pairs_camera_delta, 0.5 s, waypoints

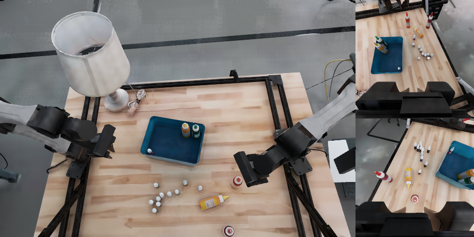R 250 204 836, -50 54 68, -30 -84 44, 51. L -243 128 834, 62 49 62, -27 87 -42, 22. Camera 1001, -9 -45 -89

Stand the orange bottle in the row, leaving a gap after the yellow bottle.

R: position x=-16 y=+27 z=+42 rotation rx=+0.1 ry=+0.7 rz=-0.2 grip=-1 | L: position x=+0 y=+0 z=+0 rotation rx=+0.0 ry=+0.0 rz=+0.0 grip=-1
